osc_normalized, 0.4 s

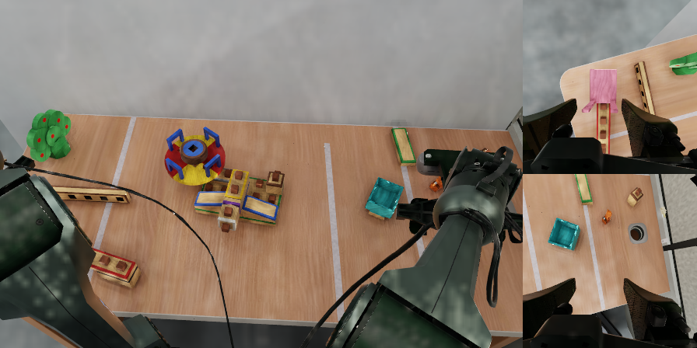R 218 -309 126, 24 -20 -95, -16 -97 17, 74. L 205 419 101, 4 27 -96, 97 -25 -3, 72. Camera -112 -31 712, 58 3 -81, 6 -100 0

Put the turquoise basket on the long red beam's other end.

[0.287, 0.185, -0.113, 0.141, -0.017, -0.184, -0.48, -0.001, 0.005, -0.008, 0.000, 0.000, 0.000, -0.47]
